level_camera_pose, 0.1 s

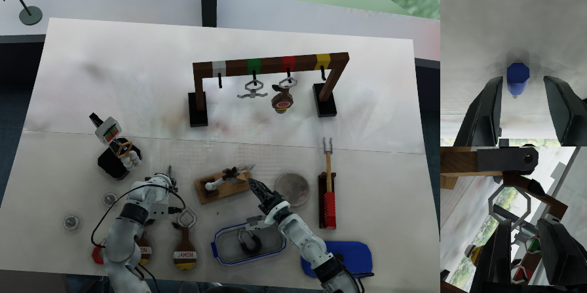R 96 1013 299, -57 20 80, -47 -87 -11, 24. L -148 1118 334, 2 91 42, -100 0 6, 36. Camera 1132, 1 93 37, 100 -1 0
R524753325443520580453413489024 L463780334502591542400500506036

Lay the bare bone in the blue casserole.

R522752325442519579453413487024
